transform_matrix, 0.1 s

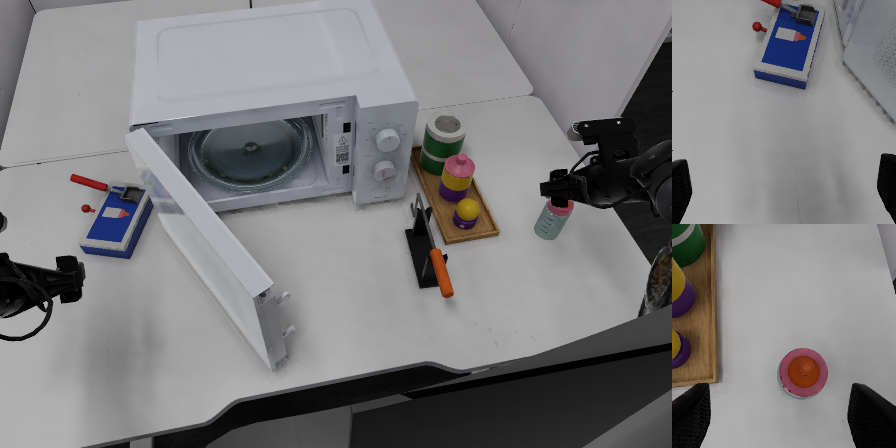R 313 -439 166, 59 -8 -80, -11 -99 2, 73. L 269 349 220, 66 -4 -75, -6 -100 0, 100. Camera -142 37 796, 58 -12 -80, -19 -98 0
right matrix: 0.798 -0.110 0.593 0.313 -0.079 -0.994 -0.078 -0.439 0.598 0.016 -0.802 0.166; gripper: 0.073
left matrix: 0.749 -0.056 0.660 0.269 -0.043 -0.998 -0.036 0.349 0.661 -0.001 -0.750 0.220; gripper: 0.100

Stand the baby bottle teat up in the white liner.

right matrix: 0.802 -0.132 0.583 0.297 -0.107 -0.991 -0.079 -0.449 0.588 0.001 -0.809 0.149; gripper: 0.072
left matrix: 0.749 -0.056 0.660 0.269 -0.044 -0.998 -0.035 0.349 0.661 -0.003 -0.751 0.220
